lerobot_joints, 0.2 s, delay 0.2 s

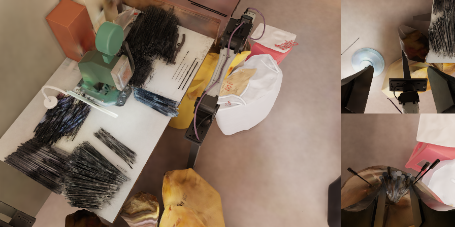R joints -88 155 96 26 -4 2, 37 -933 -93, 10 -84 -53, -99 -7 -7, 38. L joints 12 85 110 -87 6 11, 272 356 321, 47 0 -88, 0 -100 0, 87. Camera -101 194 1121, 19 -39 -90, -89 -45 0
{"right_j1.pos": -87.9, "right_j2.pos": 154.6, "right_j3.pos": 96.0, "right_j4.pos": 26.3, "right_j5.pos": -3.8, "right_j6.pos": 2.1, "right_grip.pos": 43, "left_j1.pos": 12.0, "left_j2.pos": 85.0, "left_j3.pos": 110.1, "left_j4.pos": -87.4, "left_j5.pos": 5.8, "left_j6.pos": 10.7, "left_grip.pos": 100}

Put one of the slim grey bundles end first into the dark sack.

{"right_j1.pos": -87.4, "right_j2.pos": 156.9, "right_j3.pos": 97.1, "right_j4.pos": 27.5, "right_j5.pos": -3.5, "right_j6.pos": 3.5, "right_grip.pos": 0, "left_j1.pos": 12.0, "left_j2.pos": 85.0, "left_j3.pos": 110.1, "left_j4.pos": -87.4, "left_j5.pos": 5.8, "left_j6.pos": 10.7, "left_grip.pos": 100}
